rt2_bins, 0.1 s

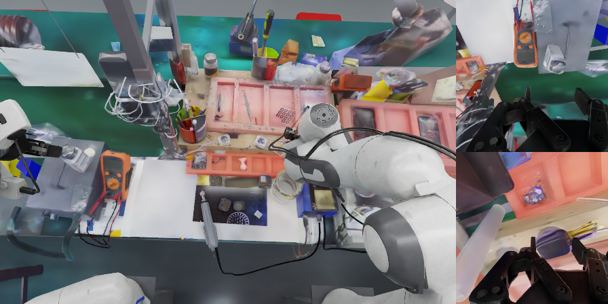R 547 -220 87, 23 -6 -97, 35 94 2, 54. L 356 487 384, 31 -5 -95, 16 99 1, 67. Camera 74 35 1075, 39 0 -92, 4 -100 2

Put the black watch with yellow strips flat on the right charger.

0 128 128 128 128 128 128 215 128 128 128 128 128 128 58
